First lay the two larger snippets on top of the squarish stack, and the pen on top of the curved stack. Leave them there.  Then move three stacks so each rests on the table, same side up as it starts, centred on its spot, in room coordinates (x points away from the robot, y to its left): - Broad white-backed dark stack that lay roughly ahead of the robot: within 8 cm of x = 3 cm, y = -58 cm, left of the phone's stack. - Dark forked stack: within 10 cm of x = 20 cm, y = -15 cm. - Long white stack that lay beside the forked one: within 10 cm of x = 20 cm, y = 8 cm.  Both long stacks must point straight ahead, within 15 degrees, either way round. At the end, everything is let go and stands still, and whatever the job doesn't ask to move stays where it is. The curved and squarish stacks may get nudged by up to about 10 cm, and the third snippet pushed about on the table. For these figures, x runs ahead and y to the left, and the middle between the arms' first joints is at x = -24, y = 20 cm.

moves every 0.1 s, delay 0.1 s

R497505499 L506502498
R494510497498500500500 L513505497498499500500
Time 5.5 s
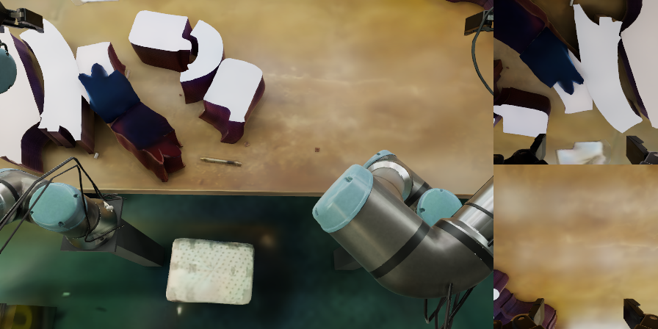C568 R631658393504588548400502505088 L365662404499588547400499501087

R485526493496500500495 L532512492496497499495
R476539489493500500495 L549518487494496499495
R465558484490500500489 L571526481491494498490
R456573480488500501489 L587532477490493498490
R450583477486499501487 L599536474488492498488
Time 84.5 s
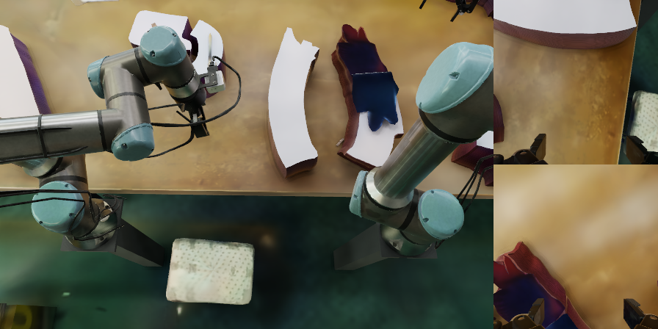C568 R632696442500600500585501447088 L467709365513599502514500401087

hold
hold
hold
hold
hold
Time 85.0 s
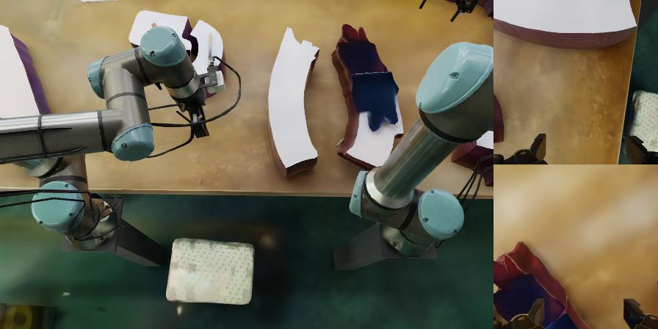C568 R632696442500600500585501447088 L467709365513599502514500401087

done
